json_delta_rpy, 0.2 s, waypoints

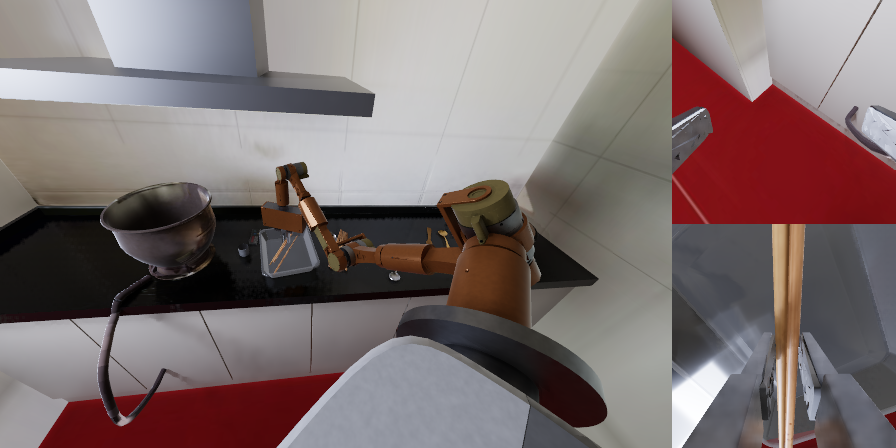R 692 -439 80, 0 0 -100, -87 -50 0, 11. L 668 448 -89, 76 -2 -65, 1 -100 3, 84. Base. Head -47 38. Camera 101 -41 681, 52 -61 -59, -72 -69 7

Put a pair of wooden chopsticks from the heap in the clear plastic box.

{"right": {"position": {"x": 2.7, "y": 2.8, "z": 0.5}, "rotation": {"roll": 0.0, "pitch": -0.1, "yaw": 0.1}, "grip": 0.10}, "head": {"pan": 0.1, "tilt": 0.0}}
